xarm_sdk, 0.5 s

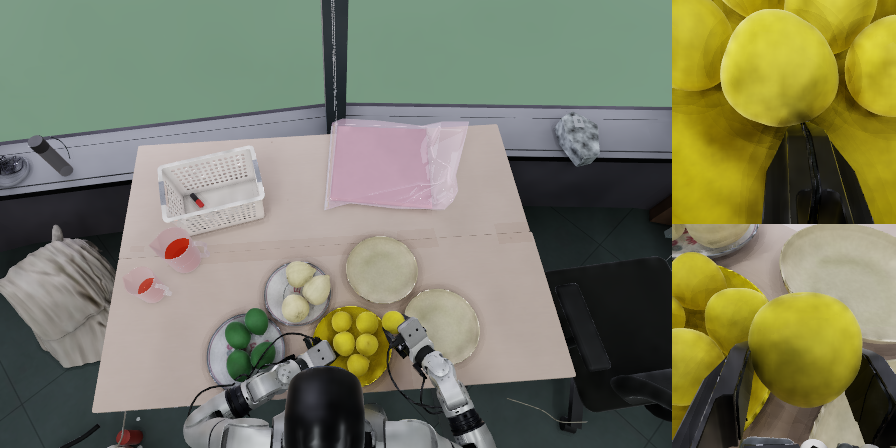R 256 -154 73, 73 51 -46, 59 -80 5, 49. L 193 -11 14, 39 -71 -59, -88 -48 -1, 0. Camera 22 -19 1097, 44 1 -90, 0 -100 -1
right.set_servo_cartesian([256.3, -153.8, 73.1, 173.9, -62.3, 41.7])
right.set_gripper_position(502)
left.set_servo_cartesian([193.1, -11.3, 14.0, -179.2, -53.9, -61.8])
left.set_gripper_position(0)

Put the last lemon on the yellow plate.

right.set_servo_cartesian([153.9, -123.2, 72.7, 180.5, -63.7, 43.4])
right.set_gripper_position(308)
left.set_servo_cartesian([188.3, -5.5, 3.7, -179.8, -51.5, -61.3])
